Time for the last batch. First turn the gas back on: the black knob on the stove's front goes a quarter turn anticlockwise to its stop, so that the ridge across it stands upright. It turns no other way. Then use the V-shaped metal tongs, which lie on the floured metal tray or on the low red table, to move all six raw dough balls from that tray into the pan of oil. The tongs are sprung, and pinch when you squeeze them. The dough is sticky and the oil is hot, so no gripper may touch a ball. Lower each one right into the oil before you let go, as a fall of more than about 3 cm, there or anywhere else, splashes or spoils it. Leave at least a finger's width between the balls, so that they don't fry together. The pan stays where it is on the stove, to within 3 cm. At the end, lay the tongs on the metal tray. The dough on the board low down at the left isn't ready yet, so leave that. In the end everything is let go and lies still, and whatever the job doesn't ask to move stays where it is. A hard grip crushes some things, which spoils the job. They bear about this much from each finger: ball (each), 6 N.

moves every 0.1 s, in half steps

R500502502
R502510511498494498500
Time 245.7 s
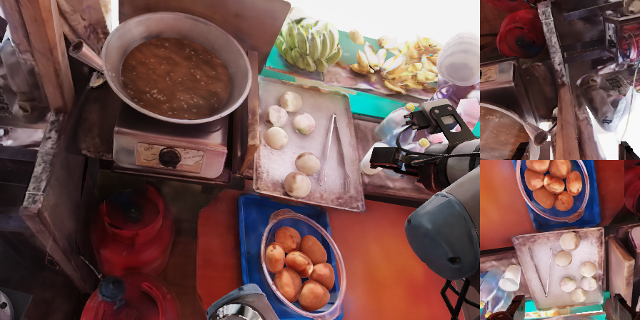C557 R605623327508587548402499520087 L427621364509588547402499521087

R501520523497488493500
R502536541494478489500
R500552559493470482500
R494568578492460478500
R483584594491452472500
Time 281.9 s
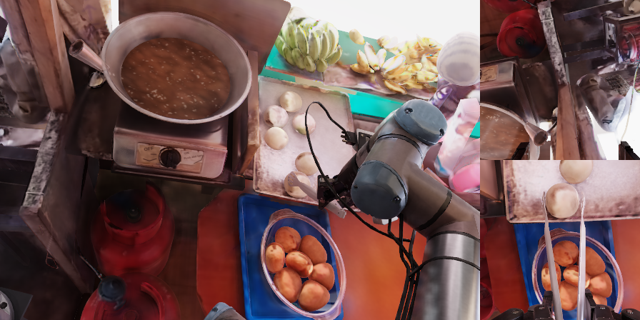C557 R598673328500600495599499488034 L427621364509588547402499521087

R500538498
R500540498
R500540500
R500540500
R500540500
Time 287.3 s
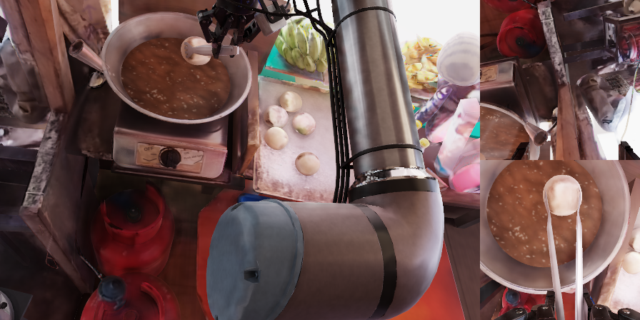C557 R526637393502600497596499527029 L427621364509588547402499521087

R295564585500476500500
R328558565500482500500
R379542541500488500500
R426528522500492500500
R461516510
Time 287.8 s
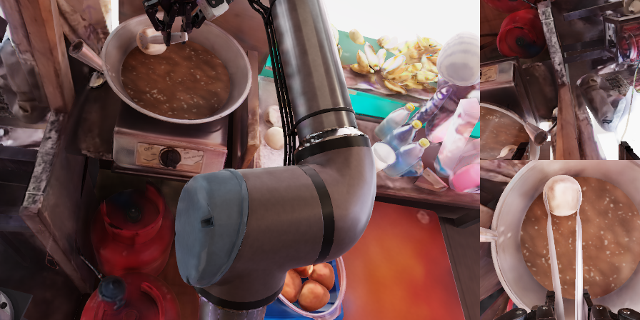C557 R503644402502600497593499536029 L427621364509588547402499521087

R481508504
R491504502
R496504501
hold
hold
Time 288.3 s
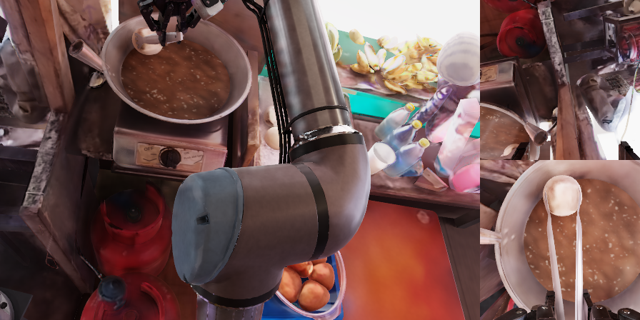C557 R501645402502600497593499536029 L427621364509588547402499521087

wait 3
R502504500
R504508499
R507516497502500500500
R511520496
R511524496504502501500
R511526496
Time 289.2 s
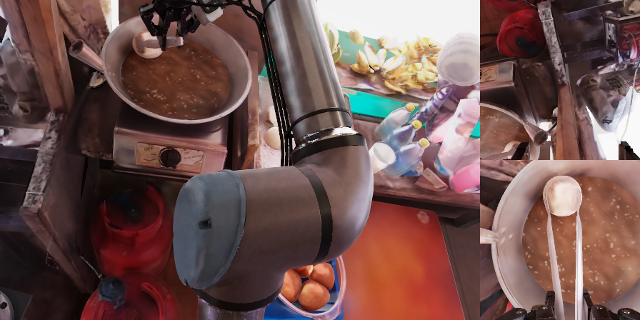C557 R502648402502600497593499537029 L427621364509588547402499521087

R509530498
R506532499
R504532499
R504532499
R502528500
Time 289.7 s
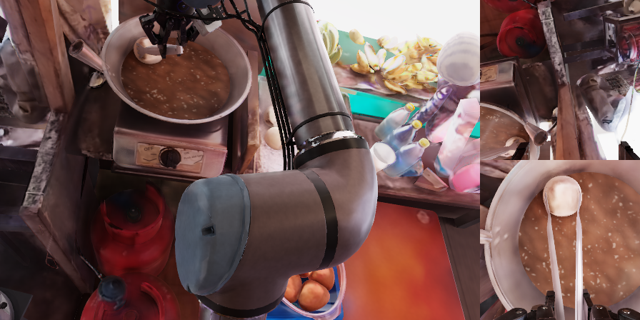C557 R502653402502600498593499536029 L427621364509588547402499521087

R502524500
R502514500
R502506500
R502500500502500500504
hold
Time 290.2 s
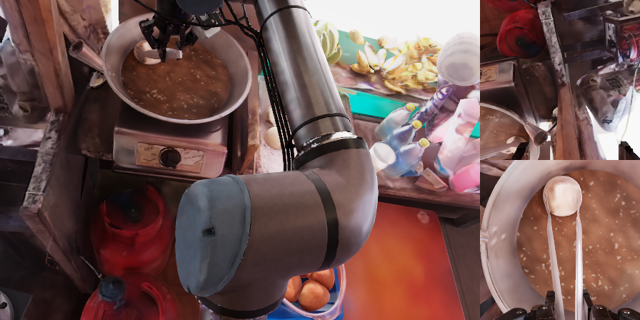C557 R502656402502600498593499536029 L427621364509588547402499521087

hold
hold
R502496498
hold
R500476500
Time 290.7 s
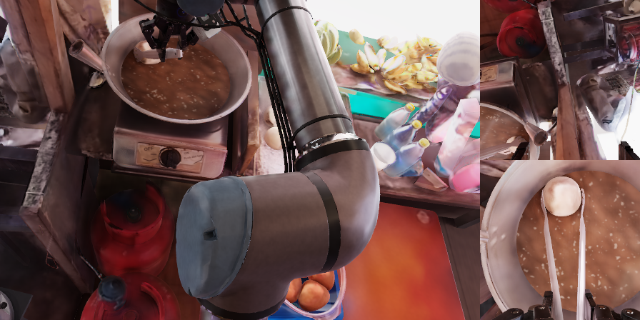C557 R503655402502600499593499536034 L427621364509588547402499521087

R500456500
R507418495
R516388493500502500500
R546380477498506500500
R573382462498510500500
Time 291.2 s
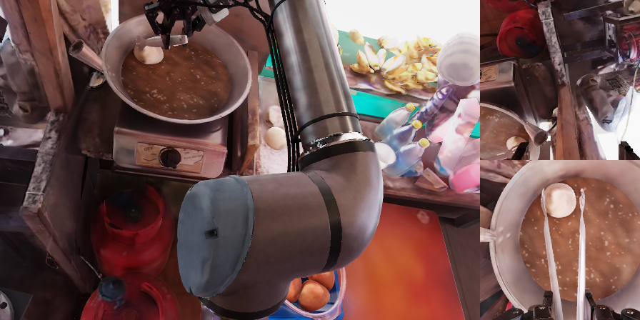C557 R504645401502600499593499536034 L427621364509588547402499521087

R601388447498514500500
R617390438498516500500
R628396432498518500500
R633402429498518500500
R635404427498518500500
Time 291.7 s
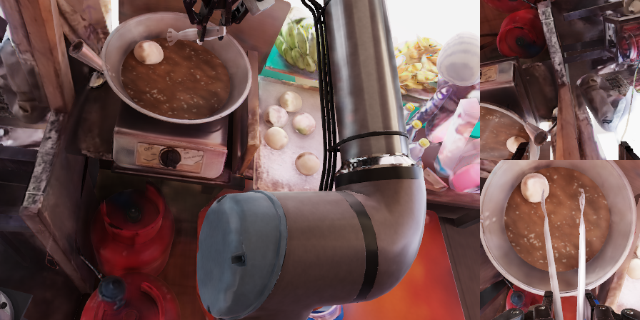C557 R522626392502600498596499527034 L427621364509588547402499521087

R636404426498518500500
R619416434498516500500
R603428443498514500500
R572450459500510500500
R546470475500506500500
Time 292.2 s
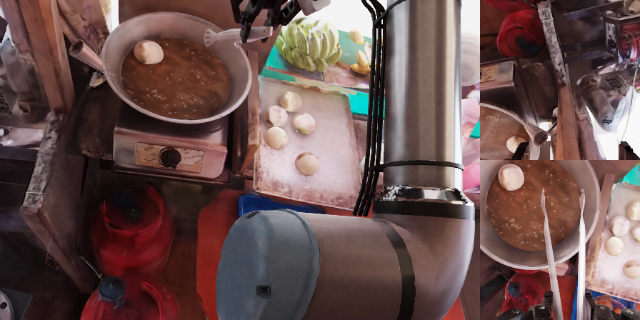C557 R539614383502600498598499520034 L427621364509588547402499521087

R525482487
R512494492
R505498497
hold
hold
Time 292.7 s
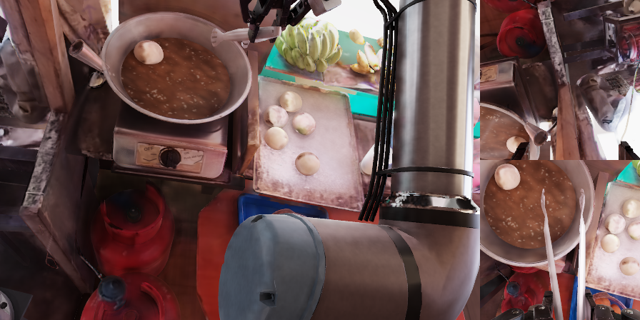C557 R542613381502600498598499519034 L427621364509588547402499521087

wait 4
R508506502500502500500
R532520502500504500500
R569542502500508500500
R615568497500512500500
R656594485500518500500
R692622470498522500500
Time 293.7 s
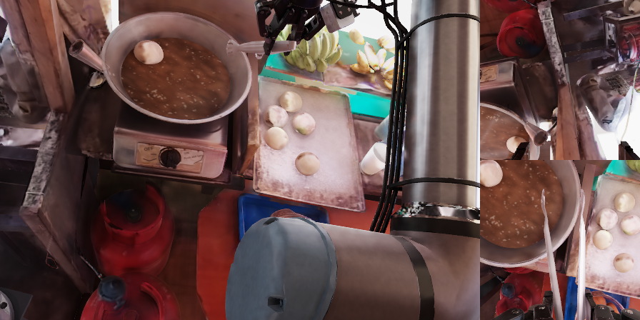C557 R551619382502600497599499515034 L427621364509588547402499521087

R715646446498524502500
R671618451498520500500
R676632430500522500500
R674642409500522500500
R679660383500524500500
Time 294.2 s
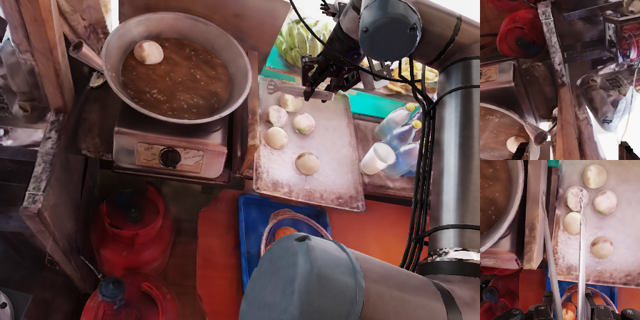C557 R582640373501600496600499502034 L427621364509588547402499521087

R638630402500520500500
R629634389500520500500
R613632384500520500500
R602630380498518502500
R586618387498516502500
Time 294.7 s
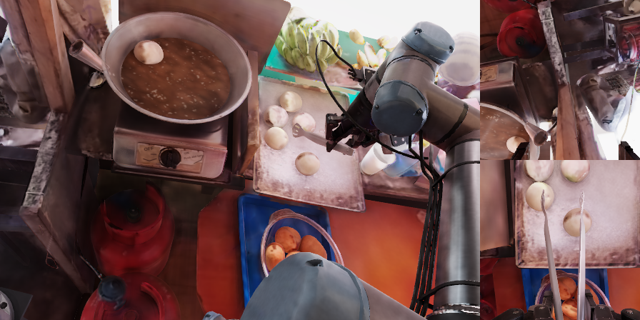C557 R602661356500600496600500492034 L427621364509588547402499521087

R561592408500514500500
R539560437500508500500
R522536462
R510518480
R506508491
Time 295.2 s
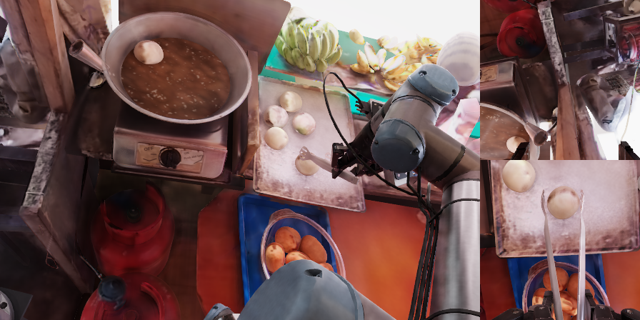C557 R608670347500600495599500487034 L427621364509588547402499521087

R503504495
hold
hold
hold
hold
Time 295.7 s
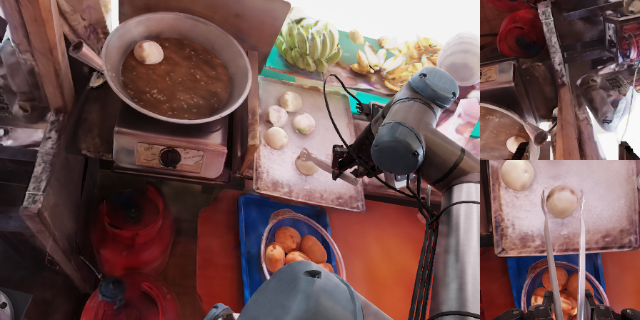C557 R609671346500600496599500487034 L427621364509588547402499521087

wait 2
R498504502
R498510500
R498520500500502500500
R498530500
R498536500
R498542500
R498542500
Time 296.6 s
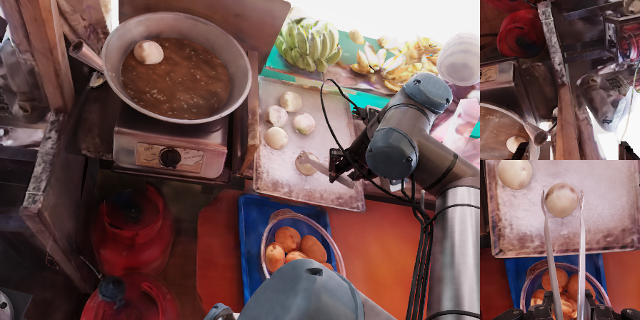C557 R609675346500600496599499486034 L427621364509588547402499521087

R498544500
R498544502
R498544502
R498540502
R498534502
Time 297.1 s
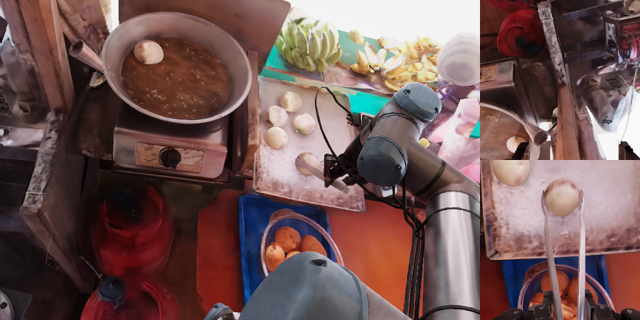C557 R609680346500600496599499486034 L427621364509588547402499521087

R498524500
R500516500
R500510500500500502494
R500506500500500502493
R500504500500500502494
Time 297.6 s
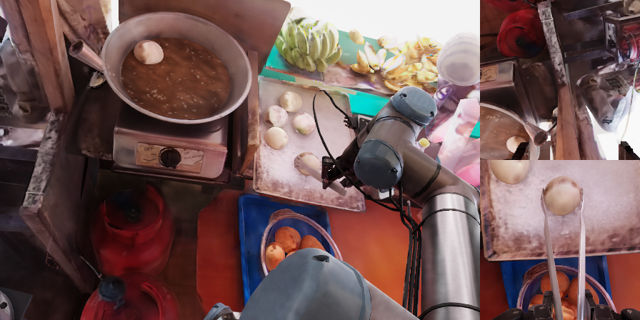C557 R609683346500600496599500486032 L427621364509588547402499521087

hold
hold
hold
R498478500
R498456500
R500410502
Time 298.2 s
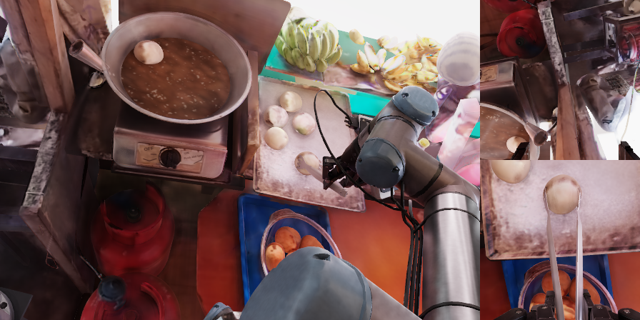C557 R608682346499600495599501486029 L427621364509588547402499521087

R500372502
R487354514500498498500
R471346523502496498500
R442356545502490498500
R419370565502486498500
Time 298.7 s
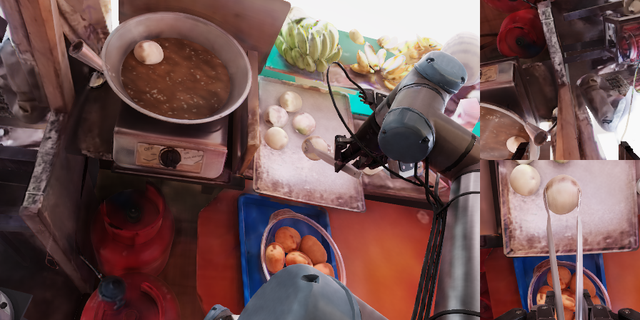C557 R606664348499600495599501487029 L427621364509588547402499521087

R400380580502482498500
R388390589502480498500
R410418571502484498500
R408420573504484499500
R405420577504484501500
